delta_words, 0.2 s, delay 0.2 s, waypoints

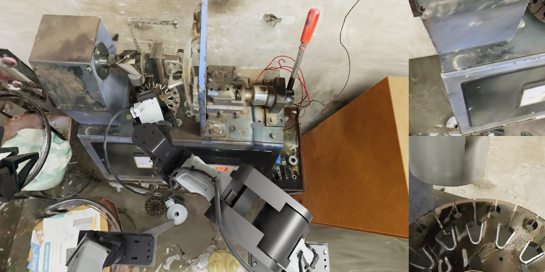R -146 613 277, -29 26 92, 94 -8 32, 39. L -357 471 97, 17 75 64, 97 -1 -25, 42. Camera 710, 0 96 28, 100 0 0

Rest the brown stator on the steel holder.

R right 1 down 5 away 2 tipnear 1 tipright 1 close 39 L right 0 tipnear 1 close 1
